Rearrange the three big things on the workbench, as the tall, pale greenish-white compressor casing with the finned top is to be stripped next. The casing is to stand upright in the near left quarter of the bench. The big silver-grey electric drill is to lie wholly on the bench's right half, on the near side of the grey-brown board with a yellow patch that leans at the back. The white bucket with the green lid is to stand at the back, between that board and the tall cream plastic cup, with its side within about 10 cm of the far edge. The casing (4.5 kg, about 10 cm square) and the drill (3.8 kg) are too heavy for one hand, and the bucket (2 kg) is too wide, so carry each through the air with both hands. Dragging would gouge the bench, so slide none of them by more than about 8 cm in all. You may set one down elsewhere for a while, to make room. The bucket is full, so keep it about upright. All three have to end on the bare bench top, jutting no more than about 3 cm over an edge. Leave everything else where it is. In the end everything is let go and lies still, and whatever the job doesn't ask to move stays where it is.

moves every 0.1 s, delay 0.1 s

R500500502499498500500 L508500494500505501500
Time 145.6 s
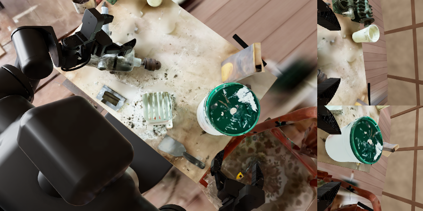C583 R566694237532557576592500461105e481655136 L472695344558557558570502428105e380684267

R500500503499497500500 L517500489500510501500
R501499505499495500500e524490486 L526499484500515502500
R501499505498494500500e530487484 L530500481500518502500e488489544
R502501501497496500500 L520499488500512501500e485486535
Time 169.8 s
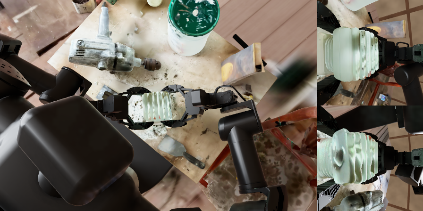C583 R499712275411544494493501600096e563662197 L498712275588548506507500400096e368659309

R502487505 L507484501500499496490
R503484506503500501490 L507481502500500496490
R503482506504500501490 L508478502500500495490
R503479506504500501490 L508475502500500495490
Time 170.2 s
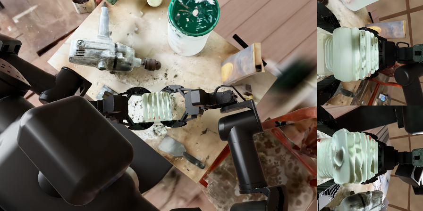C583 R498711275411545493493501600096e563661197 L497711275588548506507500400096e368659309

R503477506503500501490 L508473502500499495490
R503474506503500501490 L508470502500499495490
R503473506504500501490 L508469502500500495490
R503478507504500502490 L508474503500500495490
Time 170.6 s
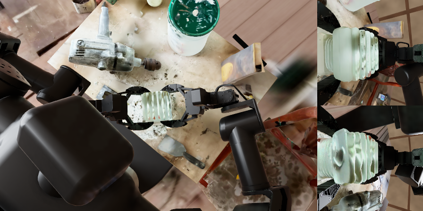C583 R499707275411545493493501600096e564660196 L497707275588548506507499400096e368658309

R503483506504500501490 L508480502500499495490
R502487505503500501490 L507483501500499496490
R502487505503499501490 L507483501500499496490
R502487506503500501490 L507483502500499496490
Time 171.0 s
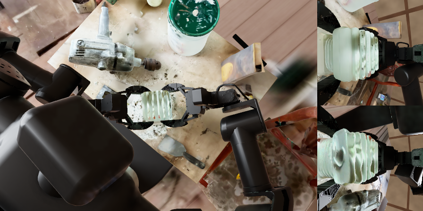C583 R499706275411545494493501600096e565659196 L497706275588548506507500400096e368658310

R503487506503500501490 L508483502500500495490
R503487506503500501490 L508483502500500495490
R503487506503500501490 L508483502500500495490
R502487505503500501490 L508483502500499495490
R502488505503500501490 L507484502500499495490
R505486506503501501490 L510482502500501495490
R508485506503502501490 L513481502500501496490
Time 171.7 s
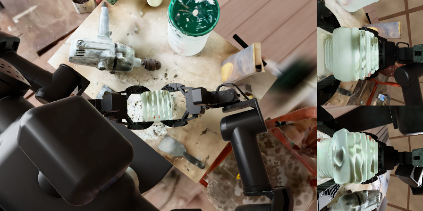C583 R499706275411545494494501600096e565659195 L498706275588548506507499400096e369658310

R514483507503503501490 L518479503500503496490
R517482508504504501490 L522478504500504495490
R522483509504506501490 L527479506501505494490
R525484509504507501490 L530480506501506495490
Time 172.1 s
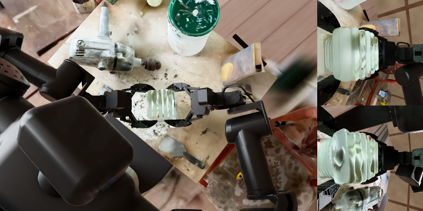C583 R504704276411545499499501600096e566657193 L503705276588548501501500400096e372660312

R527485510504507502490 L531481506500507495490
R528485511504507501490 L532481507501507495490
R528486510504507501490 L532482507501507495490
R528487509503508501490 L532482506500507495490
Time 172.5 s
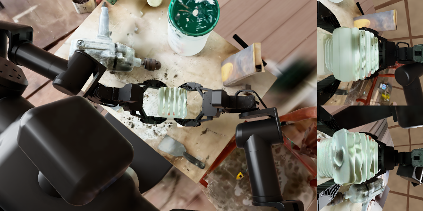C583 R514704278411545508510500600096e567655190 L513704278588548492491500400096e380663315

R527487509503508501490 L531483506500507495490
R528487509504508501490 L532482506501507495490
R528486510504508501490 L532482507501507495490
R528486510504508501490 L532481507501507495490
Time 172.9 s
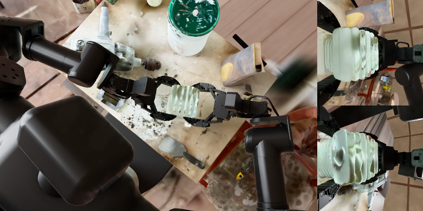C583 R524704279412545518520501598096e568653186 L523705279586548482480499402096e389665318

R528485510504508500490 L532481507501507495490
R529484509504508500490 L532480507501507495490
R529484509504508500490e499499494 L533479507501507495490
R529485509504508501490e499500495 L533480507501507495490
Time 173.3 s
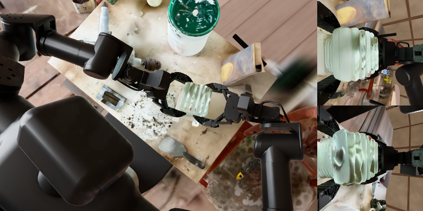C583 R533704281415545527531501595096e568652184 L532704281584548473469500405096e399666321

R529484509504507501490 L532480507501507495490
R529484509504507500490 L532479507501507495490
R530483509504508500490 L533478507501507495490
R530483508504508500490 L533478507501507495490e527499502
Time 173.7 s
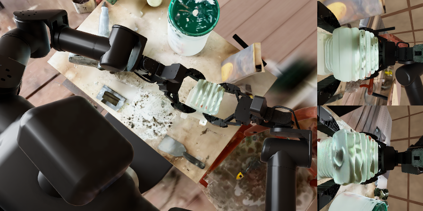C583 R543704283418545536540501591096e568652183 L542704283580548464460500409096e409666323

R530484509504508500490 L532479508501507494490e527499502
R530483510504507500490 L532479509500506494490
R530486511505507500490 L533482511501506495490
R531488513505507499490 L533484512501506495490
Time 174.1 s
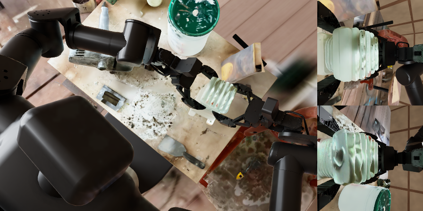C583 R553704284422545544549501587096e568651183 L552705285576548456451499413096e419666323

R526491512505506499490 L528488512501505495490
R521495511504504499490 L523491511500503495490
R515495509504503499490 L516492509500501495490
R511494508504501499490 L512490508500500495490
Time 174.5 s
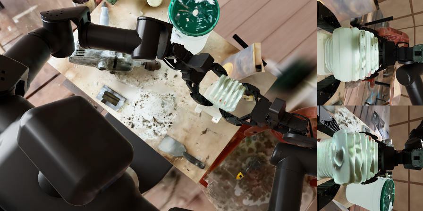C583 R559708286425545548554501584096e567653185 L558709287574548452446500416096e426665322

R508493506504501500490e497505504 L509489506500500495490
R506493505504501500490 L507490505500500496490
R505492503503501500490 L506490504500499497490
R506491502 L505490504500499497490
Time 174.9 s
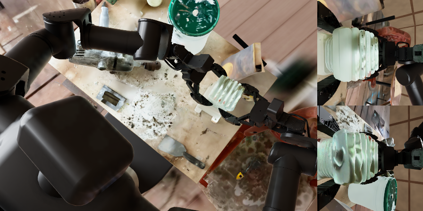C583 R558712286425545549555501584096e566656186 L557712287573548452445499416096e427666322

R506490502 L505490505500499497490
R505492502502500499490 L505491505
R506491503 L505491506
R505492502 L504492505
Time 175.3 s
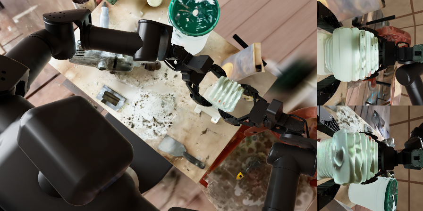C583 R559712286425545549555501584096e566656186 L558712287573548452445499416096e427666321

R503494502 L503494505501499499490
R502496501501500500490 L503496504
R502497501 L502498504
R502497501 L502498504
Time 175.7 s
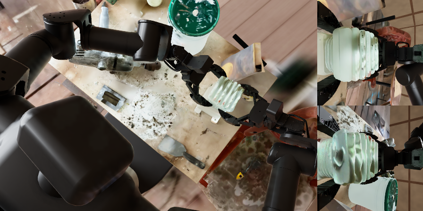C583 R559712286425545549554501584096e566656186 L558712287574548452445500416096e427666321

R501497501500500500514 L502497504500499500514
R501497501500500500510 L502497504500499500510
R501496501501500500509 L502497504500500499508
R502496501501500500505 L501498503500500499505
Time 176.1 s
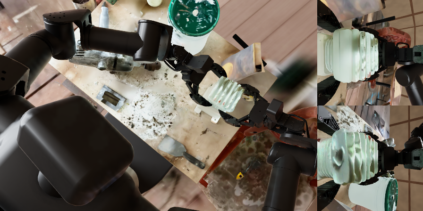C583 R559711286425544549555501584103e566656186 L558712288574547452446500416103e427666321

R501498500 L500499502
hold
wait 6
R504499497 L496497502
R508497495 L492494504
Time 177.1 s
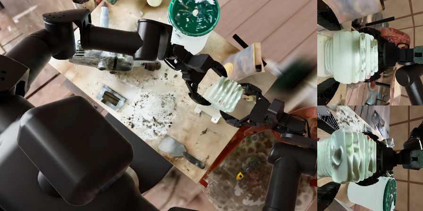C583 R559711286425544549554500584105e566655186 L557711288574547452446500416105e425666322

R518491489 L483489510
R526485484 L476484514
R520489490 L484489511
R516486494500499497479 L481495507500499501500
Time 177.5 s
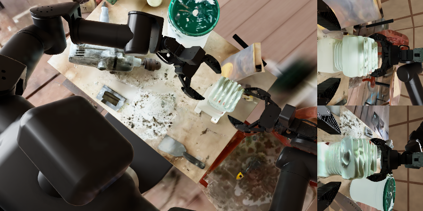C583 R567707281425544549555500584105e568653185 L550707294575547453447500415105e417663325

R515478492499497496479 L472497508500498503500
R521472491499497494483 L466498513500497504500
R513482495500498496492 L480498506
R504480498499498497500 L479501505500499502500
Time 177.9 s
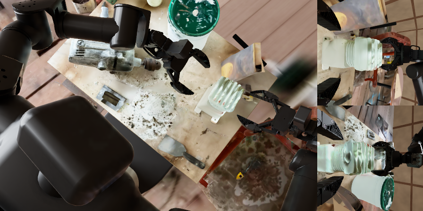C583 R573698278426549546552498586085e570648183 L540705298574550455449498414105e408660328

R497473498498497496500 L471502506500498504500
R498465499499496494500 L465504511500497505500
R498478499500498496500 L478502505e480498497
R488485502500498496500 L478503505500498502500e479498496
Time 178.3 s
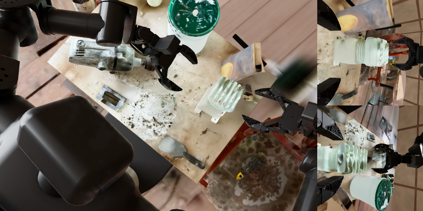C583 R572688277427554542548497588085e572642180 L529706301573553457452496412105e398657328

R477486505498497496500 L471503506500497503500
R471483506498496495500 L465504510500497504500
R481489504499497497500 L478503505
R479495504499497497500 L478502505500498502500
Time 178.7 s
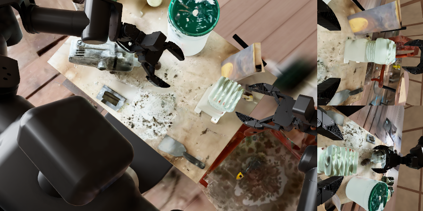C583 R563682279429559538545497589085e572638177 L518707305572556460455495411105e388653327

R472499507499497495500 L471502506500498503500
R466497509499496494500 L465503510500497504500
R478498505499497497500 L478502504500498502500
R479500506499497497500e500506505 L479502505500498502500
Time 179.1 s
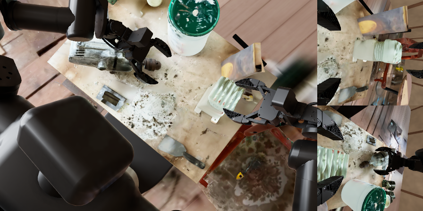C583 R553681282431563535541496591085e573638178 L506708308572559463459493409105e379646326

R473504509498497496500 L471502507500498503500
R464503511499495496500 L465503511500497504500
R478502507500497497500 L478502504499498503500
R478504508500497497500 L478502504500498503500
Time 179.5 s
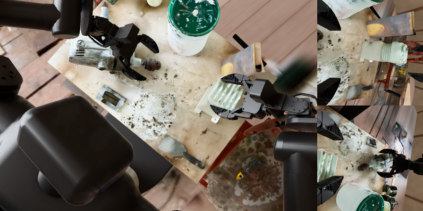C583 R543683285433568530537495593085e573640181 L495708312570562466462491408105e370638324

R474508510498497495500 L471501507500498503500
R465508512498496496500 L465503511500497504500
R478504508500497497500 L478502505499498503500
R479506508500497497500 L478502504499499503500
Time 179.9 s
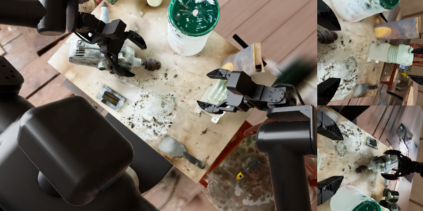C583 R533686289436572527534495594084e573643187 L484708315569565468466490406105e364629322

R476510512499497496500 L471502507500498503500
R467512513498496496500 L465504511500497504500
R479507509499497497500e496512518 L478503504499498503500
R480508509499497497500e495512519 L477503504499498503500
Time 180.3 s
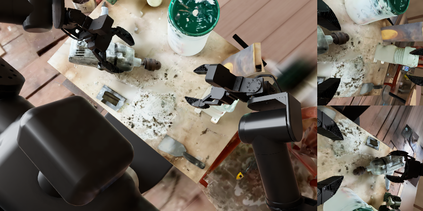C583 R524690293440576523530495595084e572647195 L473708319567568470469489405105e359620319

R476513512499497496500 L470502507499497503500
R469515513499495496500 L464504510500497504500
R480509509499497497500 L476504506500498503500
R482511510499498497500 L476504506499498503500e499480497
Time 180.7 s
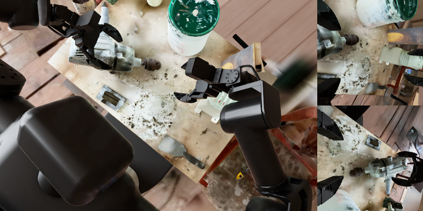C583 R515695297443580519526496596084e569651204 L462709322565571473473488404105e357611316

R480516514499497495500 L470503508499497503500
R474519515498496495500 L463505511500497505500
R483511510498498497500 L476504505500498503500
R485513511499497497500 L476504506500498503500
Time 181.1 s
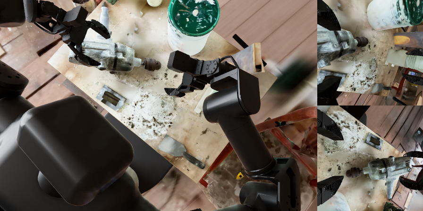C583 R507701302447583516523496597084e566653213 L451709326564573475477487404105e356602313

R485519516499497496500 L470504508499497504500
R479523516498496496500 L463505511500496505500
R487514511499498497500 L476504506500498503500
R490515512499498496500 L475505505499498503500
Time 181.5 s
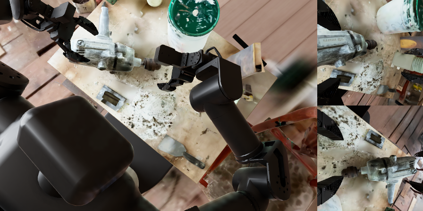C583 R501708308451586512519497598084e562655223 L440710329561576477481487403105e356597311

R490522518498497495500 L469504507499497503500
R486526519498496495500 L462506510500496504500
R492517512499498497500 L476505506500498503500
R496517512499498497500 L476506505499498503500
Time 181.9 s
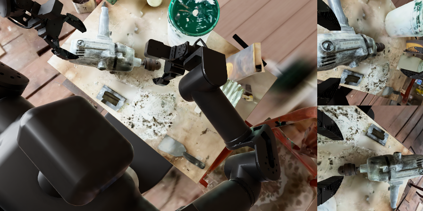C583 R497716314456589509515498599084e557656232 L429711333559578480485486402105e355593309

R498523518498497495500 L469506506499498504500
R496526519498496495500 L464507508500497505500
R498517513499497497500e486503515 L476505505500498503500
R502514510499498497500 L480506503500498502500
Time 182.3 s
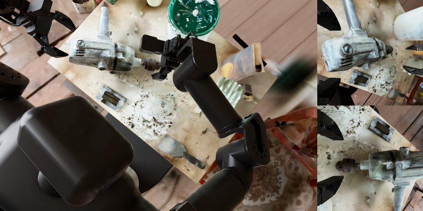C583 R496724321461592506511498599084e552656238 L418712335556581481488485402105e355591308

R502514510499499497500 L480506502500498502500
R503514509499498497500 L480506502499498502500
R503511508 L484504502499499502500
R503508507499499498500 L487504501
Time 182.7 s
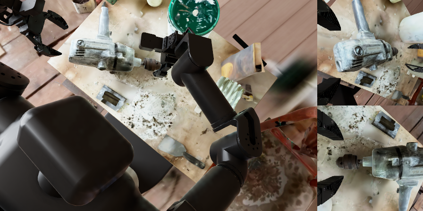C583 R498729324463593504509499600084e548656242 L412714337555582482491485402105e355591307

R502507506 L490503500500499501500
R501505505 L491504500
R502505503500499499500 L492503500
R501504504 L493503500500499501500
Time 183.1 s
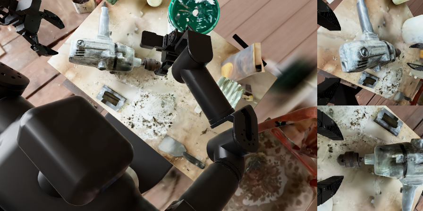C583 R498732326464593503509500600084e546656244 L409714338554582483492485401105e355591307

R500504504500499498500 L494503499
R501504504 L493503500
R500503503 L493503500499500501500
R501502502 L496502498
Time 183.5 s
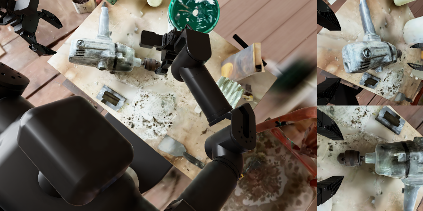C583 R499733327466594502508500600084e545656245 L407715338554583483493485401105e355591307

L499502498
L499502498
L499502498
L500502498
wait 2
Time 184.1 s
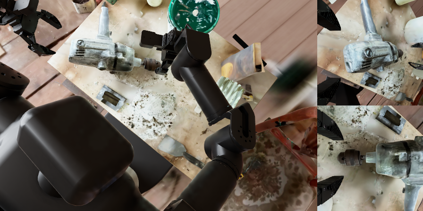C583 R499733327466594503508500600084e545656245 L406715338554583483493484401105e354591306

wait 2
Le491506490
Le482513480
L503498502e480518476
L503498502e480521475
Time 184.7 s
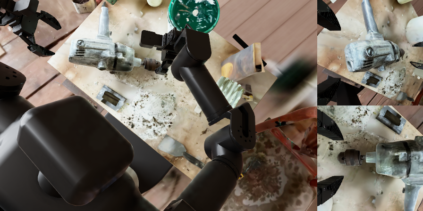C583 R499733327466594503508500600084e545656246 L406715338554583483493485401105e350595302

L500502498e480525474
L497505494e484524477
L497505493
L499504495
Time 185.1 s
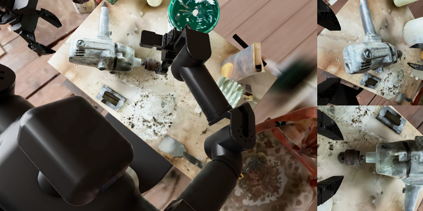C583 R499733327466594503508500600084e545656246 L407715339554582484493485401105e346600296

L499503496
L499502498
hold
L502499502
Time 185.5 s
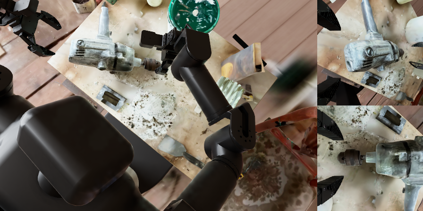C583 R499733327466594503508500600084e545656246 L406716337553583483493484402105e345601295

hold
hold
hold
hold
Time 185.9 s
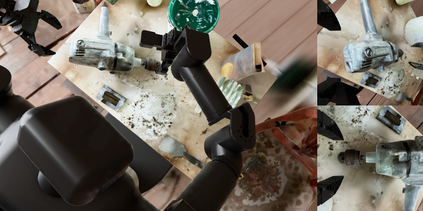C583 R499733327466594503508500600084e544656246 L406715338554583483493484402105e345602295

R495512500500498500500 L506511493500498500500
R490525501500496500500 L513522486500496500500
R492521498 L511517486
R493521497 L515517490
